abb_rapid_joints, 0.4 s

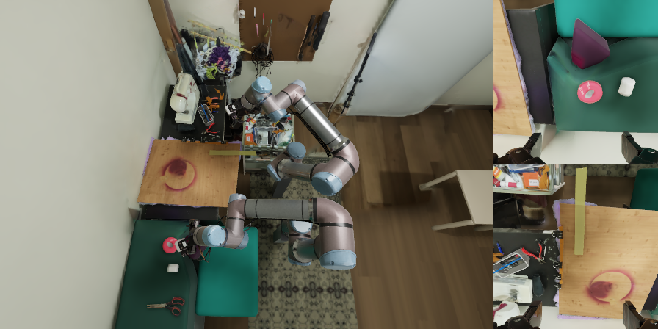R joints 44 -126 110 -95 -70 -42, 378 -276 425, 49 0 -87, -1 100 -1, 88. L joints 86 -96 113 -141 -91 -3, 570 303 310, 56 -5 -83, 2 100 -5, 87. Camera 284 394 1450, 1 -38 -93, -100 -2 0
T_ROB_R: MoveAbsJ [44.3,-125.8,110.0,-95.1,-69.9,-42.1], vmax, fine, tool0;
T_ROB_R: g_MoveTo 87.6;
T_ROB_L: MoveAbsJ [86.4,-95.9,113.0,-140.8,-90.8,-3.1], vmax, fine, tool0;
T_ROB_L: g_MoveTo 87.3;

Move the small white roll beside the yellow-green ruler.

T_ROB_L: MoveAbsJ [96.4,-73.7,113.2,-169.8,-98.6,6.0], vmax, fine, tool0;
